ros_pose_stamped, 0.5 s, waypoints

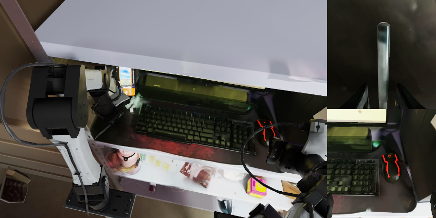R 191 -272 231, 85 1 -53, 1 -100 0, 98. L 291 296 14, 4 -4 -100, -44 -90 1, 28. Camera -119 7 718, 58 11 -80, 20 -98 1
right_pose: {position: {x: 0.1913, y: -0.2718, z: 0.2314}, orientation: {x: -0.875, y: -0.006, z: -0.484, w: 0.002}}
right_gripper: {position: 0.0982}
left_pose: {position: {x: 0.2913, y: 0.2964, z: 0.0142}, orientation: {x: 0.974, y: -0.226, z: 0.024, w: 0.013}}
left_gripper: {position: 0.0285}

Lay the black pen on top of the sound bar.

left_pose: {position: {x: 0.2877, y: 0.2954, z: 0.0084}, orientation: {x: 0.974, y: -0.226, z: 0.024, w: 0.013}}
left_gripper: {position: 0.0284}
